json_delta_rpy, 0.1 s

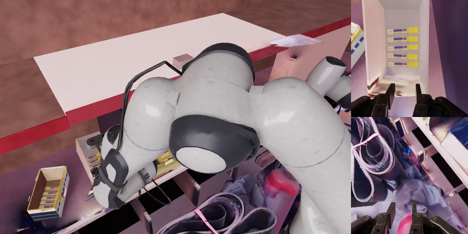R 316 -72 170, 17 38 -91, 83 -55 -8, 29. L 610 517 117, 48 0 -88, -4 -100 -2, 36. Camera -31 690 875, 62 -47 -63, -61 -80 0

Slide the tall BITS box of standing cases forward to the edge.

{"right": {"position": {"x": -0.6, "y": -9.9, "z": -3.8}, "rotation": {"roll": -1.1, "pitch": 0.0, "yaw": 0.5}, "grip": 0.34}, "left": {"position": {"x": -1.2, "y": 0.0, "z": 0.9}, "rotation": {"roll": 0.0, "pitch": 0.2, "yaw": -0.1}}}
